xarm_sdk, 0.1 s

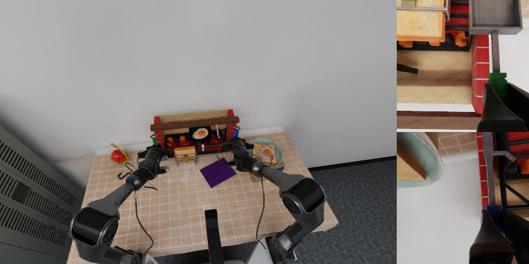R 441 -201 193, 85 -13 -51, 16 99 2, 18. L 437 185 204, 86 1 -51, -2 100 -1, 18. Camera -121 14 939, 65 -4 -76, -10 -99 -3
right.set_servo_cartesian([441.4, -200.8, 192.6, 177.9, 59.3, 169.2])
right.set_gripper_position(158)
left.set_servo_cartesian([437.1, 184.6, 204.1, -178.6, 59.1, -177.9])
left.set_gripper_position(158)

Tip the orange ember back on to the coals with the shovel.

right.set_servo_cartesian([441.5, -200.7, 192.8, 178.1, 59.4, 169.4])
right.set_gripper_position(0)
left.set_servo_cartesian([444.1, 183.9, 204.0, -180.8, 60.1, -180.0])
left.set_gripper_position(0)
